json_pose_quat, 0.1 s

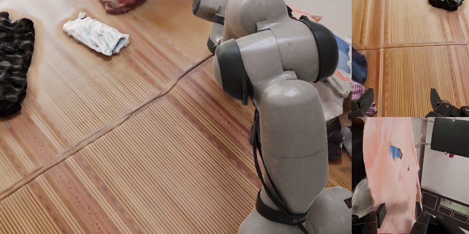R 479 -810 189, -39 -81 -43, 2 -48 88, 52. L 346 342 346, 46 0 -89, -1 -100 0, 89. Camera -33 40 1059, 44 -33 -84, -60 -80 0
{"right": {"position": [0.479, -0.810, 0.189], "rotation": [0.504, 0.840, -0.093, -0.177], "gripper": 0.052}, "left": {"position": [0.346, 0.342, 0.346], "rotation": [0.000, 0.971, -0.003, 0.239], "gripper": 0.089}}

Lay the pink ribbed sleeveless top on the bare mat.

{"right": {"position": [0.471, -0.770, 0.192], "rotation": [0.510, 0.847, -0.054, -0.135], "gripper": 0.035}}
